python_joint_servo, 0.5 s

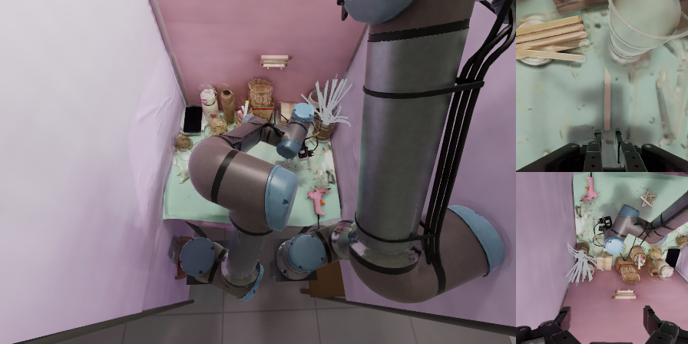R joints -73 -79 -46 -118 82 16, 384 -233 724, 48 0 -88, 1 100 1, 88. L joints -115 -111 -108 -50 90 169, 445 -188 59, 0 0 -100, -24 -97 0, 18. Camera -91 3 999, 44 -4 -90, -3 -100 2
right.servo_j([-1.278, -1.371, -0.807, -2.057, 1.438, 0.286])
right.gripper.move(0.088)
left.servo_j([-2.012, -1.935, -1.891, -0.880, 1.570, 2.956])
left.gripper.move(0.018)

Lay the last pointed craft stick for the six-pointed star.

left.servo_j([-2.005, -2.025, -1.841, -0.840, 1.571, 2.963])
left.gripper.move(0.017)
